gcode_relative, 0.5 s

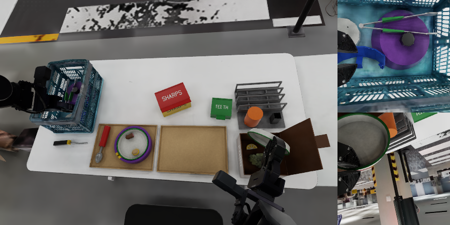R 323 -414 216, 89 -41 -18, 7 -28 96, 5. L 518 364 89, 23 -10 -97, -3 -99 10, 19. Camera 143 -205 858, 41 16 -90, 4 -99 -16

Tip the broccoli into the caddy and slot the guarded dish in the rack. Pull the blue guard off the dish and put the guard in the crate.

T1 G91 G1 X0.0 Y0.0 Z0.0 A0.0 B0.0 C0.0 S0.0
T2 G91 G1 X1.0 Y0.6 Z57.0 A-0.1 B-0.3 C0.1 S19.9
